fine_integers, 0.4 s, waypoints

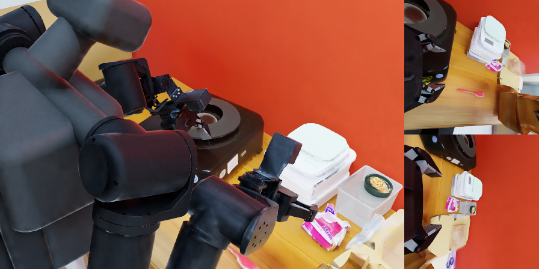R 358 -223 258, 81 13 -57, 16 -99 0, 107. L 368 91 176, 32 -43 -84, -92 -36 -16, 81. Camera -236 -645 973, 50 60 -62, 77 -64 0
35832,-22282,25809,-27094,-2103,-14200,10660,36831,9096,17584,23259,-16630,7898,8119

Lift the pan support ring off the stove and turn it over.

35832,-22282,25809,-27094,-2103,-14200,10660,41976,22690,16591,24641,-14780,9156,8172
